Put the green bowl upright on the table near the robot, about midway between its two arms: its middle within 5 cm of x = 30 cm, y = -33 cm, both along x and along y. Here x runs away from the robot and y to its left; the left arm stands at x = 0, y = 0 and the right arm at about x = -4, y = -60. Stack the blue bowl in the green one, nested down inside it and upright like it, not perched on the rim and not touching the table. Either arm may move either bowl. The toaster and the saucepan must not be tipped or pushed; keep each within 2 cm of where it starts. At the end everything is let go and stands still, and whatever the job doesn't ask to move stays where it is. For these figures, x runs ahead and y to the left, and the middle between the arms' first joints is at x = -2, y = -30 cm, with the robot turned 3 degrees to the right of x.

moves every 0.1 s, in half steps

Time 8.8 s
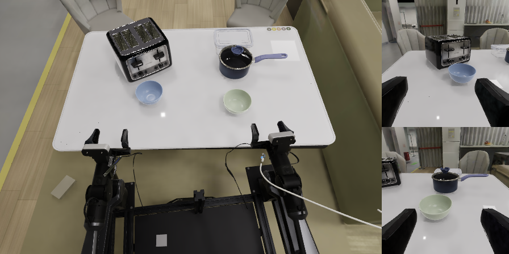C562 R568681350489512599599502511082 L423678344501507600600504499082

R501488510484502499500
R503474520470504498500
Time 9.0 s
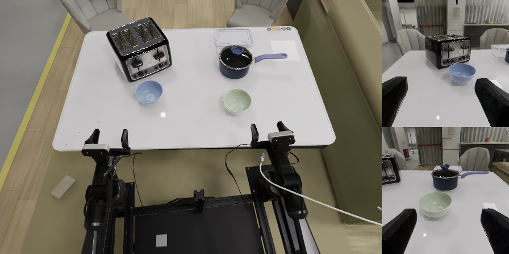C562 R568683350489518598599501510082 L423678344501507600600504499082

R504460532460504497500
R505436542462506498500
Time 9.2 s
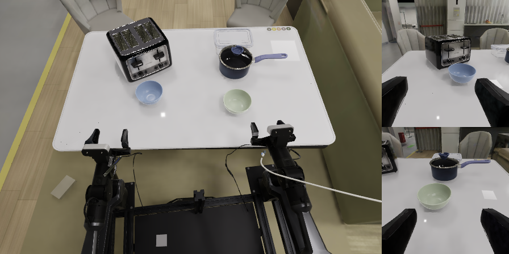C562 R568682353491532594600501509082 L423678344501507600600504499082

R504438556462506500493
R502446564462504500493
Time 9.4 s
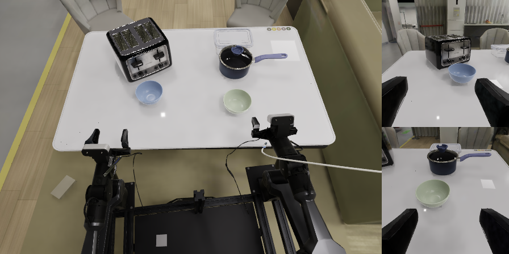C562 R568679357492543590600502507077 L423678344501507600600504499082

R501458574462502502490
R501466580460502501493
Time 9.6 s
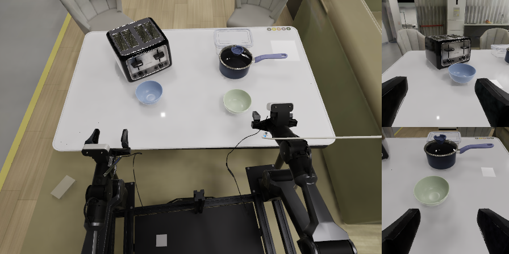C562 R568678362493555583600504506071 L423678344501507600600504499082

R498476586462500502491
R498484590462500504494
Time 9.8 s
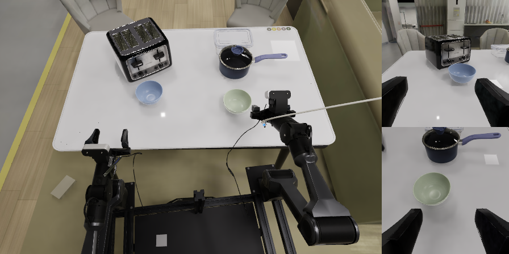C562 R568678369492565575600505506065 L423678344501507600600504499082

R502484564476500502500
R500492562478498503494
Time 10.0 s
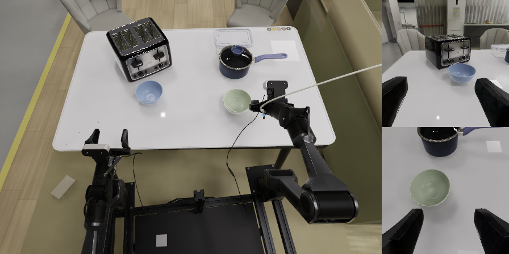C562 R568680374492572569600506505064 L423678344501507600600504499082

R500500568474498504494
R500496564478498503500
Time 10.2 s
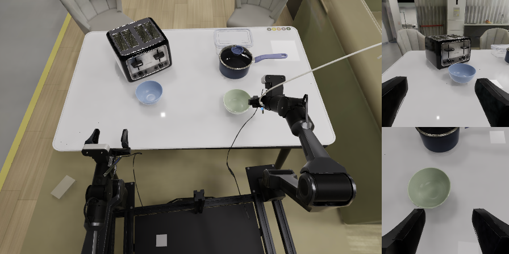C562 R568683380491579561600507505059 L423678344501507600600504499082

R500504564478498505493
R498510564476496506494
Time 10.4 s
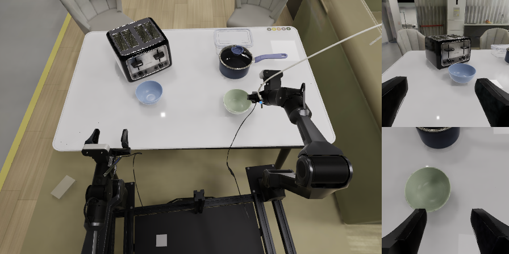C562 R568686385491583555600508504054 L423678344501507600600504499082

R498510560478496507500
R498516558478496507493
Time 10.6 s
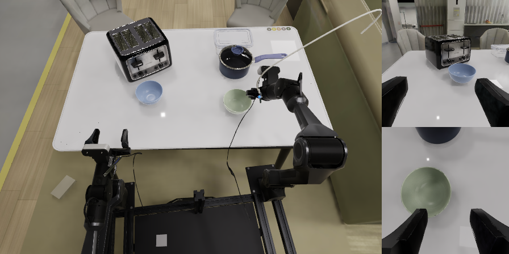C562 R568690390489587548599510504051 L423678344501507600600504499082

R498520556477496509493
R499520554477496509500
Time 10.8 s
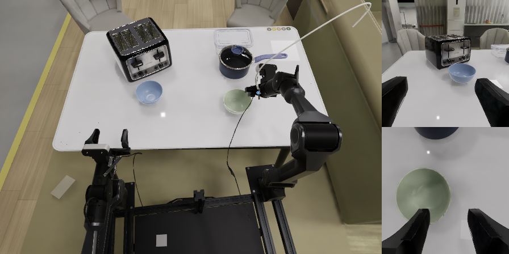C562 R568695395487591540599512504047 L423678344501507600600504499082

R498502536486496507500
R496494526490496507500
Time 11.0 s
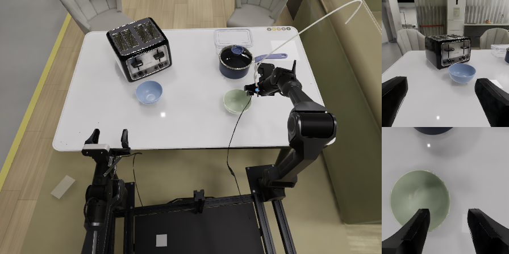C562 R568700398486593535599514503046 L423678344501507600600504499082

R497490520492496507500
R497488520492496507500
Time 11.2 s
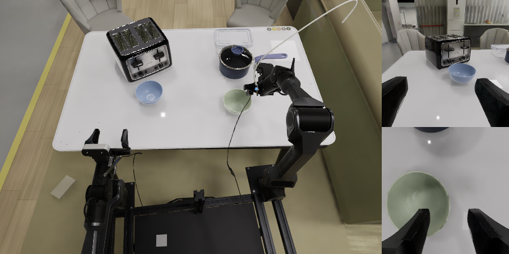C562 R568702400485594532599515503046 L423678344501507600600504499082

R495484516494496506500
R495478512496496506500
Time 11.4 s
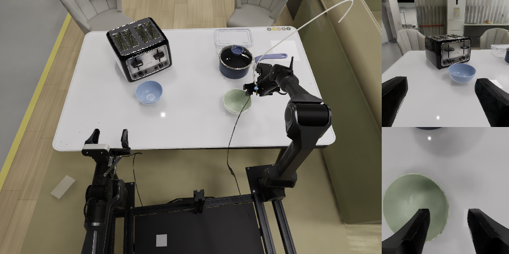C562 R568705402484594529599516502046 L423678344501507600600504499082

R495472508498496506500
R495470508498496506500
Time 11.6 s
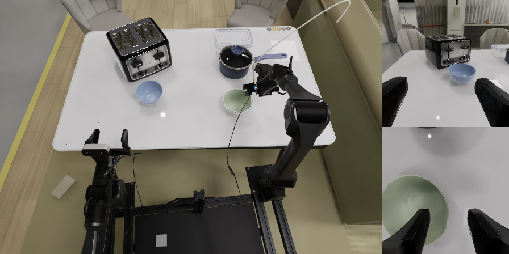C562 R568707403484595527599516502046 L423678344501507600600504499082

R494468506498496506500
R494468506498496506500
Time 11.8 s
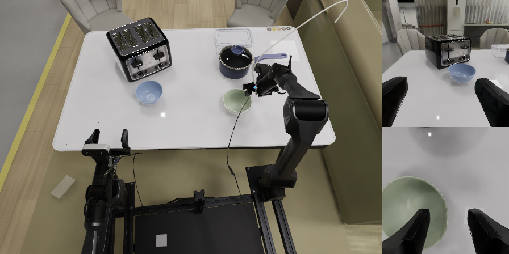C562 R568708404483595526599517502046 L423678344501507600600504499082

R494466506498496506500
R496460502500496506500
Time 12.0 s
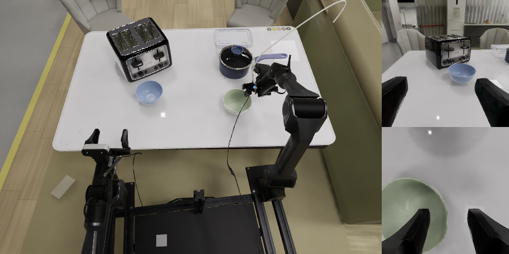C562 R568710405483596524599517502046 L423678344501507600600504499082

R496454498502496506500
R494450496502496504500
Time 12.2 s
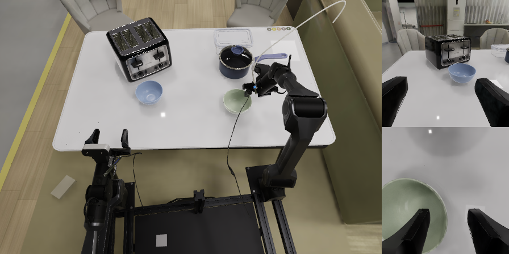C562 R568710405483596524598517502046 L423678344501507600600504499082

R494450496504496504500
R494450496504498504500
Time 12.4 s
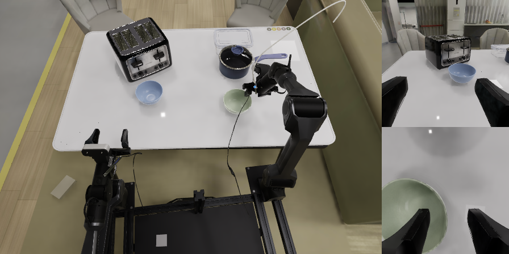C562 R568710405482596524598518502046 L423678344501507600600504499082

R494452496
R494456496
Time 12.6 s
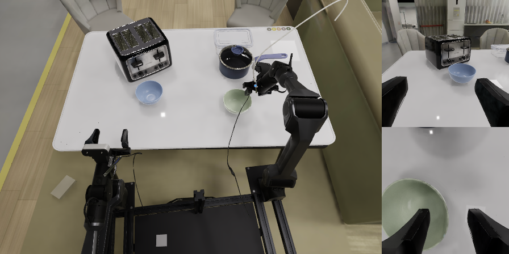C562 R568707405482595524598518503046 L423678344501507600600504499082

R496468496
R496484496
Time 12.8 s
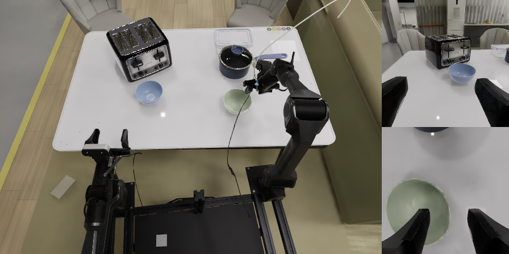C562 R568704405481595525598519503046 L423678344501507600600504499082

R498496498
hold
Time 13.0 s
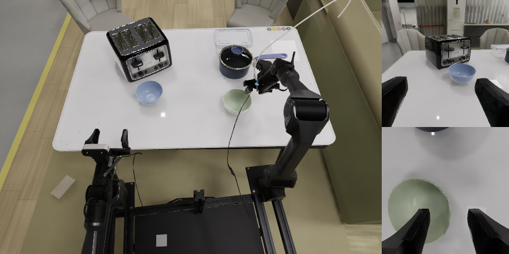C562 R568704404481595525598519503046 L423678344501507600600504499082

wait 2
R496528494 L501476516484500497500
R495556488 L502454532468500496500
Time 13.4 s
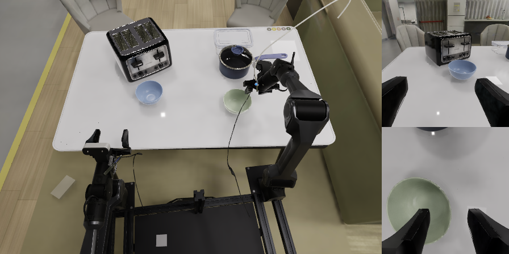C562 R568705404480595525598519503046 L423680346501515599600504498082

R493566488 L503430552462500494500
R490564493 L504408566468500492500
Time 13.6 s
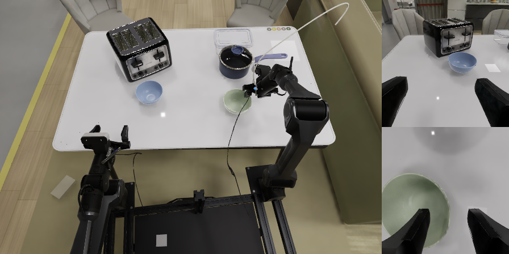C562 R567710403480595525598519503046 L423677350501528596600503498082

R490548497 L503424554480500493500
R490540499500498500493 L504436560481500491493
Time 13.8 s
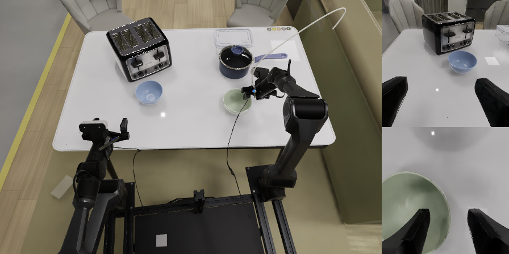C562 R567713402480595526598520503045 L423674354501537593600501498080

R492536497498498500493 L505442570479500491493
R492534497 L505444570480502493500
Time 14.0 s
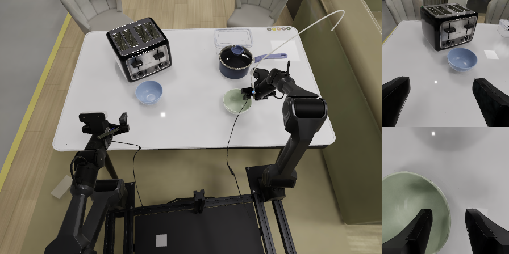C562 R567714403480595526598520503040 L423673359502545589600499499076

R492526495498500500486 L507450577482502493494
R494520496498500498486 L509458583480504493494
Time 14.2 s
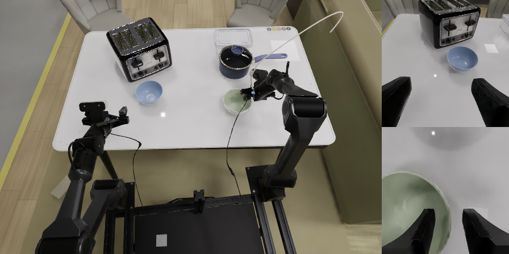C562 R566715403480595526598520503030 L423672365503552585600497499071

R494516498498498498493 L509460585480502493500
R496514498498498500473 L511466585482504493494
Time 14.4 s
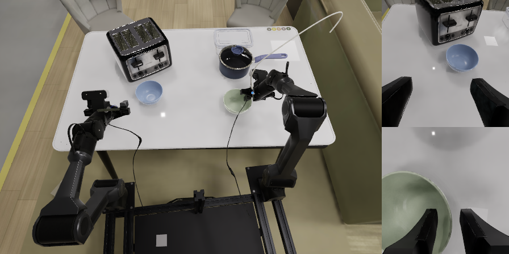C562 R566716403480595526598520504019 L424673372504560580600496498068

R496514496498500500474 L510474587483502491494
R496514496498500498489 L510480587483502491500
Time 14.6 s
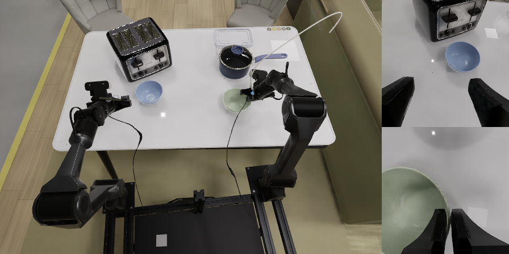C562 R566716403480595526598520504004 L424675379506567574600494498064

R498512498 L511484585483504491494
R498510496 L513488583485504491494
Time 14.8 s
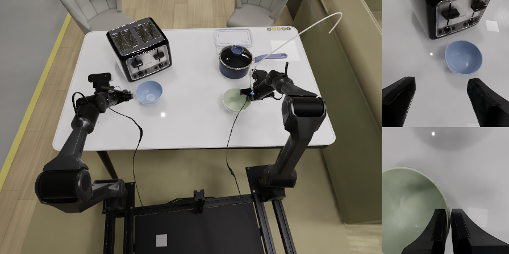C562 R566716403480594526598520503004 L424678386507573568600492498060

R500508496 L513490579485504489500
R500508494 L513494575487504489493
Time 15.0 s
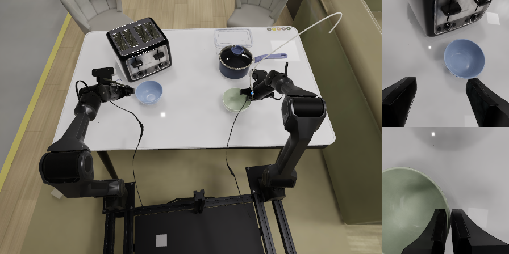C562 R566716403480594526598520503004 L425683393509578562599490499057

R500508494 L513498573487504489494
R500508496 L516498569489504491500
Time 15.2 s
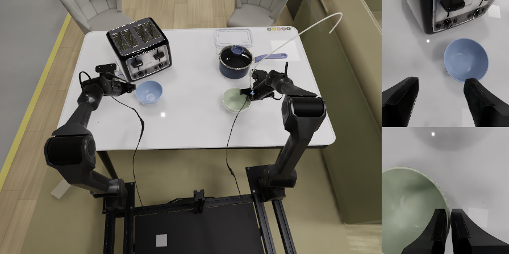C562 R566716403480594526598520503004 L425688399511582556599488499053

R500500496 L516500565489504489494
R500492496 L516500561491504489494
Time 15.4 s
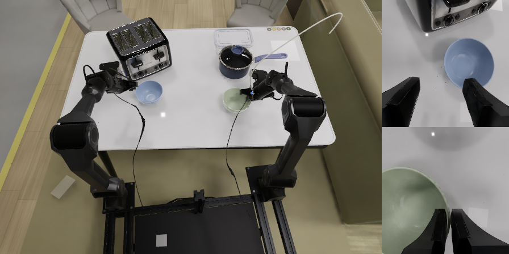C562 R566716403480594526598520502004 L425694404512586550599486499049

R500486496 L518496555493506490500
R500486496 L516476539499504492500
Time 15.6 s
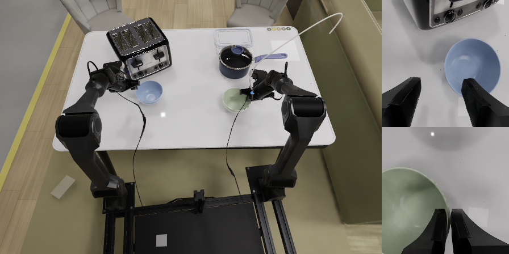C562 R566716403481595526598520502004 L426700408514588545599484500047

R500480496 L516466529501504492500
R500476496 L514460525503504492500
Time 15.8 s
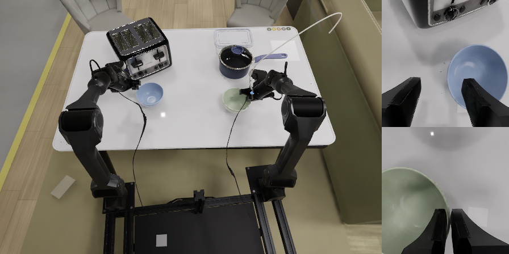C562 R566716402481595525598520502004 L426703411515589542599484500047

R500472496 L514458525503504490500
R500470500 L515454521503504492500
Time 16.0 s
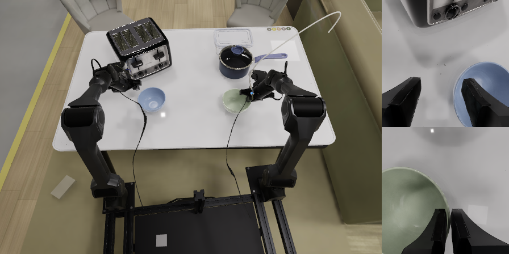C562 R566716401481595523598519502004 L426707412516590540598483500047

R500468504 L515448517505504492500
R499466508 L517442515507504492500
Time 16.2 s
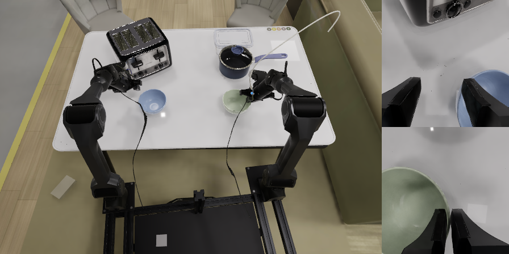C562 R566716401481596522598519502004 L426709413517591538598482500047

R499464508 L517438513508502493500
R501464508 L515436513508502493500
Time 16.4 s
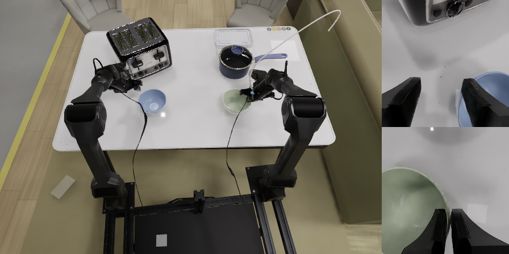C562 R566715401481596522598519502004 L426710414517591537598482500047

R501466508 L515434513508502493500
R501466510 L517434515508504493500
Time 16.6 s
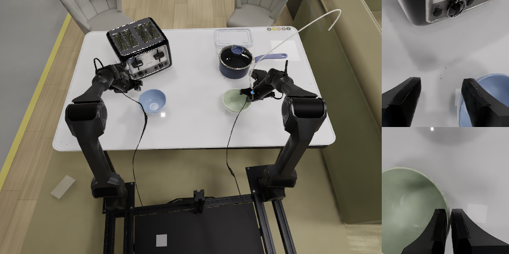C562 R566715401481596522598519503004 L426712415518592536598481500047

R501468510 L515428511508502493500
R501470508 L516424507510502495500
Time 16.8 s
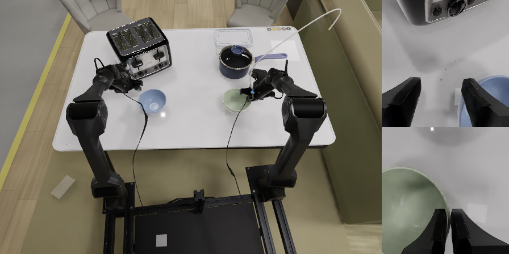C562 R566714401481596522598519503004 L426713415518592535598481500047

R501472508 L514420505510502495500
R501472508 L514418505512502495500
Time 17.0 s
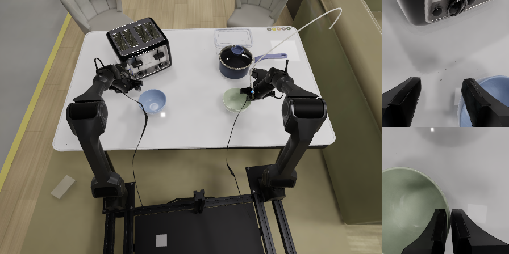C562 R566713401481595523598519503004 L426713415518592535598481500047

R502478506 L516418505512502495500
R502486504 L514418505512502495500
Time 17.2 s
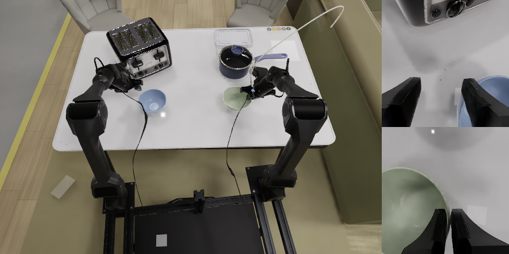C562 R565711402481595524598519503004 L427711416518592536598480500047

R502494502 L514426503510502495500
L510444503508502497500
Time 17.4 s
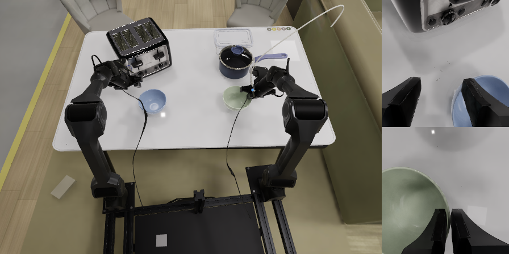C562 R565711402481595524598519503004 L427707416519591538598479499047

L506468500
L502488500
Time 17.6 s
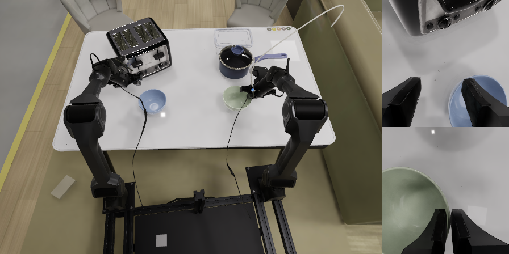C562 R565711402481595524598519503004 L428703416520590539598479498047

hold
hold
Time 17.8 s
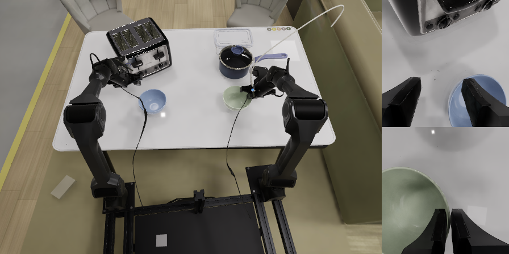C562 R565711402481595524598519503004 L428703416520590539598479498047

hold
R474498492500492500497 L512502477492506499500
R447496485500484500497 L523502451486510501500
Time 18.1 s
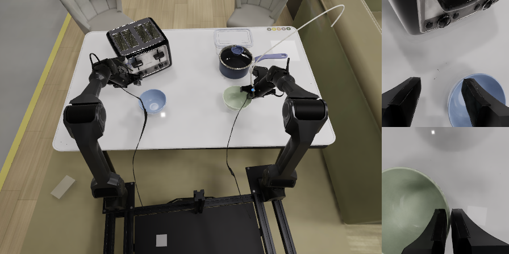C562 R565710402480595525598519504004 L428702415521590538598478498047

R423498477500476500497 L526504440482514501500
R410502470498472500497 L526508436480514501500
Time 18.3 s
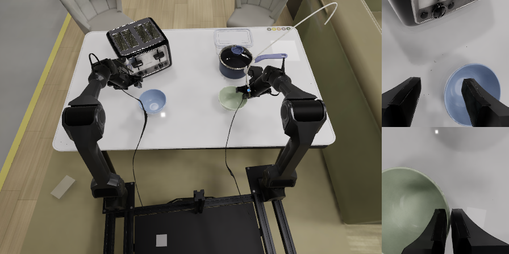C562 R558709401479595524598519511004 L430701411522592533597478496047

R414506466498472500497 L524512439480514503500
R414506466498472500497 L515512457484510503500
